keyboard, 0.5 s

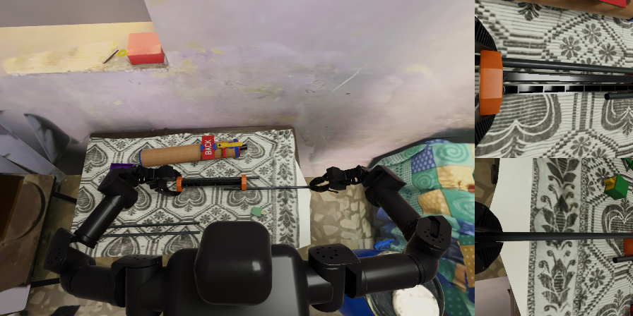R 336 1120 284, -61 79 -2, -3 1 100, 12. L -270 1122 292, 54 84 2, 3 1 -100, 68. Camera 1153, -1 94 35, 100 1 0

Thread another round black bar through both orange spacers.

R> a73 f1 s1 x12 L> a24 s1 x17
